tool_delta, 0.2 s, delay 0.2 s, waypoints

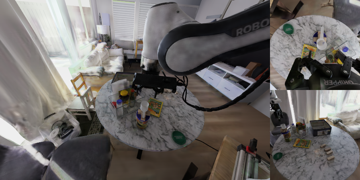R 76 294 347, 2 99 10, -99 1 15, 88. Camera 577, 4 60 80, 100 -6 0

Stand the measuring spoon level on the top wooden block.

R500499501500501500501
